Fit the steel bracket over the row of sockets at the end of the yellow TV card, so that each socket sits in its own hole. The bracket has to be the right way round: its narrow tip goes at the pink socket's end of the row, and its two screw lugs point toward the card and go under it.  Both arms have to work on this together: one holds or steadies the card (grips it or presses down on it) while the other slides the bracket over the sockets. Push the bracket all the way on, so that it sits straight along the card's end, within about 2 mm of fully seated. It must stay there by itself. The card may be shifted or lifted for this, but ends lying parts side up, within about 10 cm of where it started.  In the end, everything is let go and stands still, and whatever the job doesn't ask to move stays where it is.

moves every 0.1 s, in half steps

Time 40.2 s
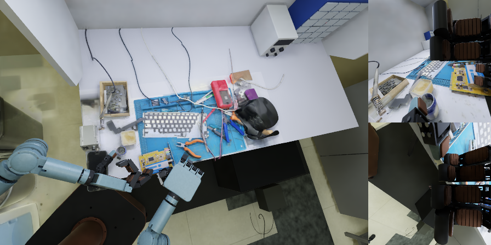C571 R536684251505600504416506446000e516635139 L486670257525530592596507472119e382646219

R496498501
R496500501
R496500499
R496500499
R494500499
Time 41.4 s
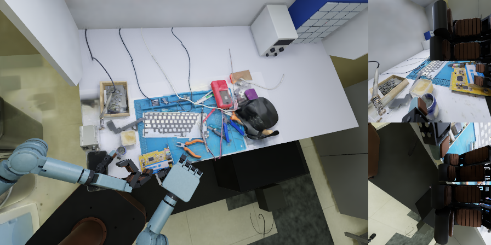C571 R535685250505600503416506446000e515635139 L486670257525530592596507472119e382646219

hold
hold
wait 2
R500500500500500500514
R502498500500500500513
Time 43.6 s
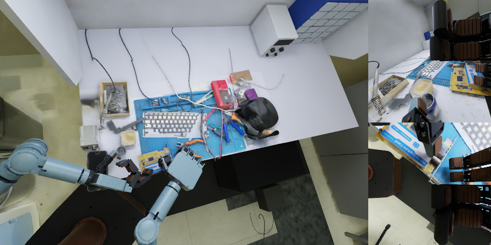C571 R529680258472596491415471456034e510627149 L486670257525530592596507472119e382646219

R490498506498502508500e504486511
R493502505499502506500
R497500505497500503500
R498502502
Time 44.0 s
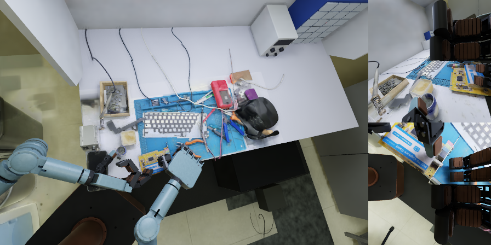C571 R528681258467594490416466458034e509624151 L486670257525530592596507472119e382646219

R496502499
R496502499
R496502499
R496502499
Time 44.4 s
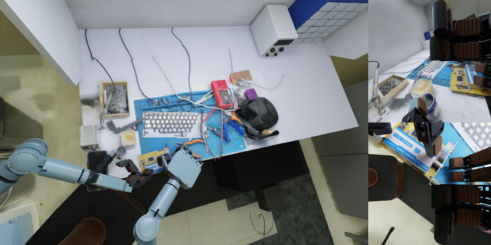C571 R528681258467594490416466458034e509624151 L486670257525530592596507472119e382646219

R496504499
R496504499
hold
R498500500
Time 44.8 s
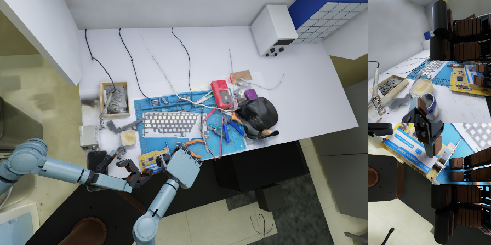C571 R527681258467594490416466458034e509624151 L486670257525530592596507472119e382646219

R496500499
R494500499
R496500499e510498500
R496498499e512496501
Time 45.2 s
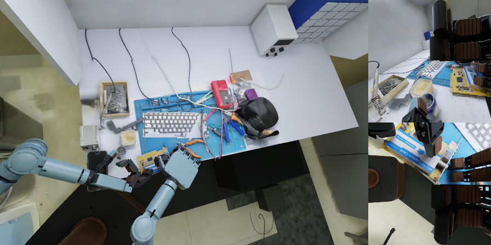C571 R525682258466594490416465458035e509624151 L486670257525530592596507472119e382646219

R498498500
hold
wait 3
L502496500
L504492501
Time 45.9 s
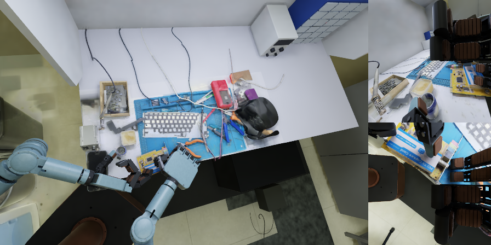C571 R525682258467594490416466458035e510625150 L486670257524530592596507472119e382646219

R498500500 L502488500
L502486502
R496500499 L500482502
L498478500
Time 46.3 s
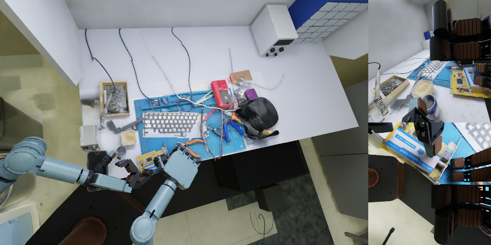C571 R525681258467594490416466458035e510625150 L485668257524531592596508472119e382646220

R496500499 L495474497
L491472496
L492476498
R498500500 L492478498
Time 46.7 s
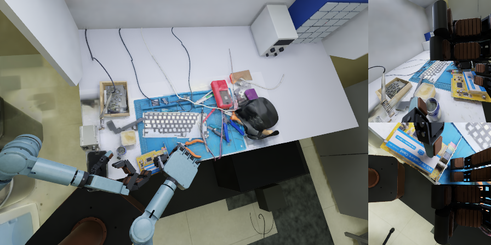C571 R525681258467594490416466458035e510625150 L484662256525531592596507472119e382646220

L496488499
Re510496502
Re510496502
hold
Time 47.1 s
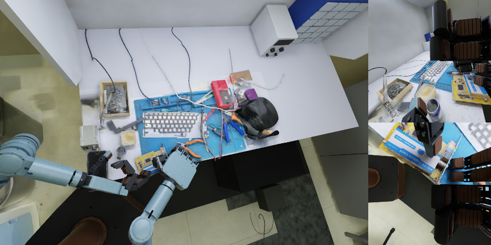C571 R524682257467594490416466458035e510625150 L483661256525531592596507472119e382646220

hold
hold
hold
hold
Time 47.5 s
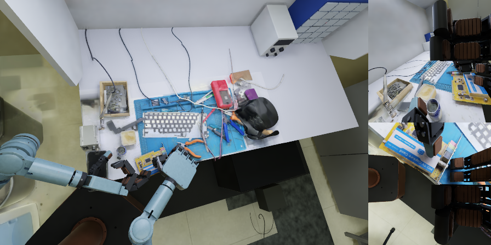C571 R524682257467594490416466458035e510624150 L483661256525531592596507472119e382646220

R506500501
R513500505
R519494506
R520490504
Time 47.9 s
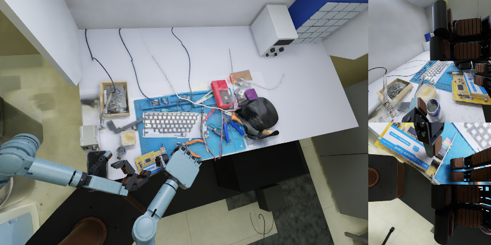C571 R527681258467594490416466458035e511623151 L483661256525531592596507472119e382646220

R514474503
R510462502
R507458506
R507460504
